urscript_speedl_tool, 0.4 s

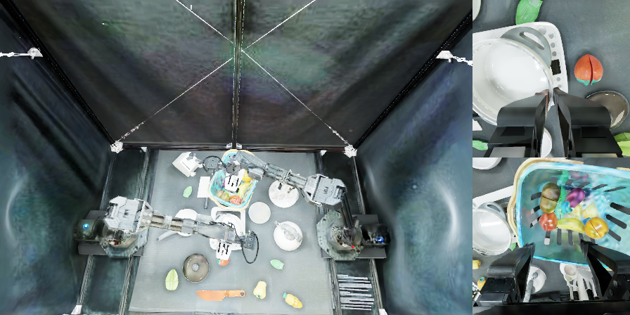R 19 1078 389, -9 99 -6, 26 8 96, 65. L -19 1144 170, 4 100 3, -18 4 -98, 2. Camera 1255, 2 90 43, 100 -2 0

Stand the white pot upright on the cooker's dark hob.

speedl(in_tool([0.000, 0.000, 0.000, 0.00, 0.00, 0.00]), a=5) # right
rq_move(0) # right
speedl(in_tool([-0.004, -0.019, 0.015, 0.04, 0.01, 0.00]), a=5) # left
rq_move(255) # left
